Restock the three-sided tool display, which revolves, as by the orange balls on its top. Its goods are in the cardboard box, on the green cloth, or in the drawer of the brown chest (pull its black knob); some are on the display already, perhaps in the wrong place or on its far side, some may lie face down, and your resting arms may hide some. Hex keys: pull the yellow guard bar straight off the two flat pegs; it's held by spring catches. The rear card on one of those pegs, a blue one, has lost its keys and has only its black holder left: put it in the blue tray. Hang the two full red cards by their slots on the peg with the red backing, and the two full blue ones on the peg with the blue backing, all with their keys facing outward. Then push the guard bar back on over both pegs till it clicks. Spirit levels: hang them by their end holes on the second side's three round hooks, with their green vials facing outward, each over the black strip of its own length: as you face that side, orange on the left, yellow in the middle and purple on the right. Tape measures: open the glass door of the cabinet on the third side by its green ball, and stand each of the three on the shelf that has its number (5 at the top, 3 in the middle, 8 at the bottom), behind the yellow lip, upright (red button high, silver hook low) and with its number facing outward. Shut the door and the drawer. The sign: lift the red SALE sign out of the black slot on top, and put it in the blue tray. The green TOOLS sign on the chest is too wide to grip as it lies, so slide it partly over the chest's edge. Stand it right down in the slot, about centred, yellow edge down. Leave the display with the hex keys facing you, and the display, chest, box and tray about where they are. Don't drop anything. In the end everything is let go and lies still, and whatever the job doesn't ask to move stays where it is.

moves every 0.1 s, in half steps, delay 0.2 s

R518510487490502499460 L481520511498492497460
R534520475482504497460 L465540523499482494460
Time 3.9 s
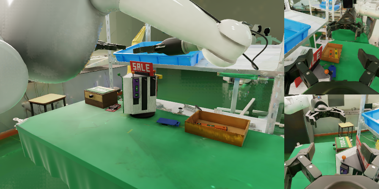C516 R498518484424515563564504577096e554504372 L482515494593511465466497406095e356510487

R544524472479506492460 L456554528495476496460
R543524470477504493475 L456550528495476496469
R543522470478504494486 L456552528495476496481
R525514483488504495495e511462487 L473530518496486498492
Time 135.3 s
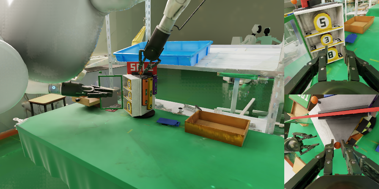C516 R501547494458586530588546492016e555447414 L463569491599516506503516401032e351504487

L468452498517536509500
L471452494515536510500
L470450492516536511500
L470452497517536513500
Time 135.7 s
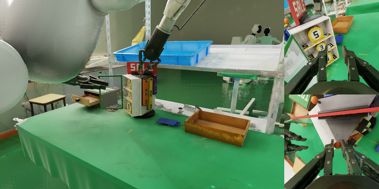C516 R501547494458586530588546492016e555447414 L457559489596522481476522405032e349490492

L470452501515534514500
L471452510517532518500
L473454518520530518500
L478460529523526519500
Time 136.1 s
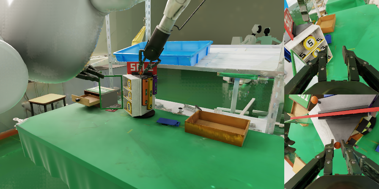C516 R501547494458586530588546492016e555447414 L451549489585536462451526417032e350478495

L479466535524524521500
L485474541526522524500
L490482546526520524500
L493486551528520523500
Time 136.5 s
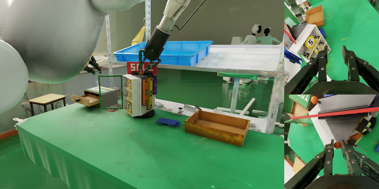C516 R501547494458586530588546492016e555447414 L446543496570555455434528430032e357467500

L493492551527518526500
L496492549527518526500
L494494550526516524500
L498496529515510514500
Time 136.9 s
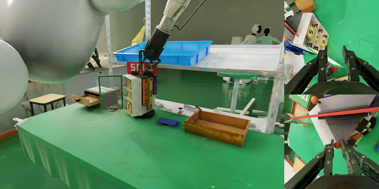C516 R501547494458586530588546492016e555447414 L445541506553575460421526445032e368456505

L498496524513508514500
L492498530515510517500
L499494531515512514500
L497498515508506509500
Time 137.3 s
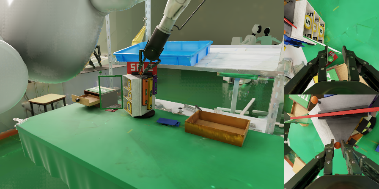C516 R501547494458586530588546492016e555447414 L444540513541585466414523454032e377449507

L499496514507504508500
L498496517510506508500
L502496515510506508500
L500498516507506508500
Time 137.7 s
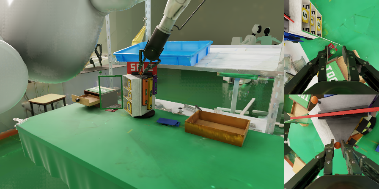C516 R501547494458586530588546492016e555447414 L443540517533589470411519459032e385444507

L500498516507506508500e534476494
L501496513509504507500
L502496511507504505500
L500498507
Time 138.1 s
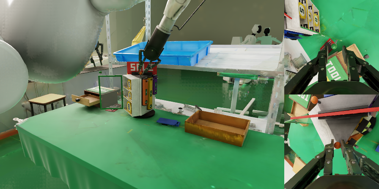C516 R501547494458586530588546492016e555447414 L443540520527592473408516463032e390440507

hold
hold
hold
hold
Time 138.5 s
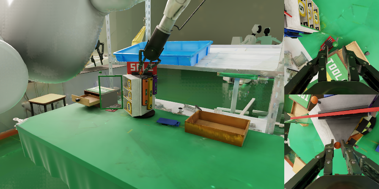C516 R501547494458586530588546492016e555447414 L443539521526593474408516464032e391439506

L504516495
L508530493
L508530493
L503518498
L503514498
L503518498
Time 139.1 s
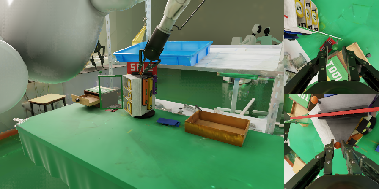C516 R501547494458586530588546492016e555447414 L444544519526593474408516465032e390440507

L503518498
L503514498e508494498
L505514497e508492498
L508512498
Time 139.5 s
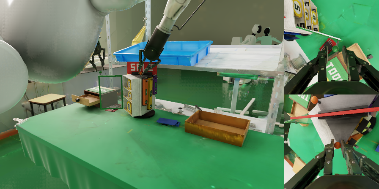C516 R501547494458586530588546492016e555447414 L445548519525593474408515464032e390440507

L506510499
L503506498500500500477
L502502499500500500477
L500502500500500500486
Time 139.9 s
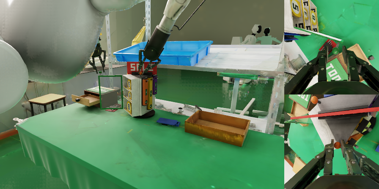C516 R501547494458586530588546492016e555447414 L446550518526593474408516465024e390440507

L503502501499498498495
L503500501499498498494
L503500501500500500494
L503500501500500500504
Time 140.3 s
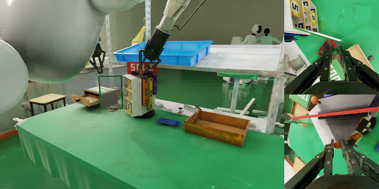C516 R501546494458586530588547492016e555447414 L446550518526593474408515464016e390440507

hold
hold
hold
L501500490495490503500
L502500480490482506500
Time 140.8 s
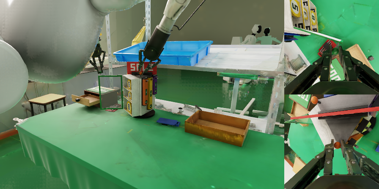C516 R501546494458586530588547492016e555447414 L446550518525593474408515464016e391440507

L503500470486478508500
L504500463483472510500
L506500462481470511500
L508500463482472513500
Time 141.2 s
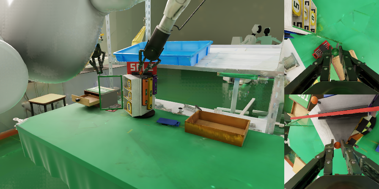C516 R501546494458586530588547492016e555447414 L445550513525592470415505447016e392440507

L511498463482472513500
L512498465482472513500
L515498466482470513500
L517498465482470513500
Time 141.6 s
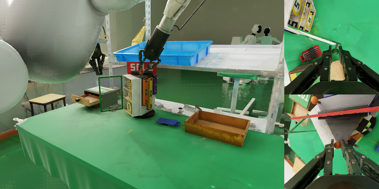C516 R501546494458586530588547492016e555447414 L447550506523590463430489430016e395440507

L519498466484472512500
L520498467485472514500
L523498468485470514500
L526498469483470515500
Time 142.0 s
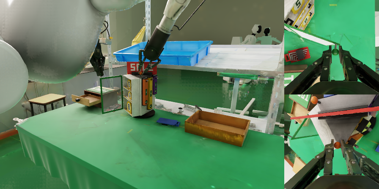C516 R501547494458586530588546492016e555447414 L450550499523587457450473418016e398440507

L527498470483472515500
L529500471486472515500
L532500472486470515500
L536498474486470515500
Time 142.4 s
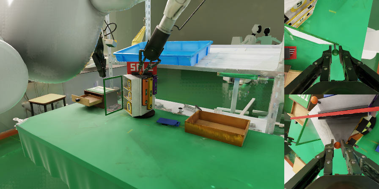C516 R501547494458586530588546492016e555447414 L454550493523585452470460413016e402441508

L540498477487470514500
L542498477487472514500
L546500480487470514500
L547498482487468514500e515510503
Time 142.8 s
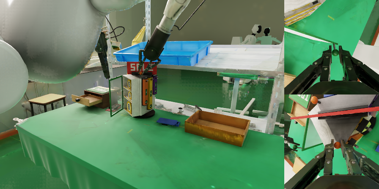C516 R501547494458586530588546492016e555447414 L462550487524582449500447415016e408441507

L546498487491472512500e511510503
L540498493493478509500
L534498494495482507500
L521498497498490504500
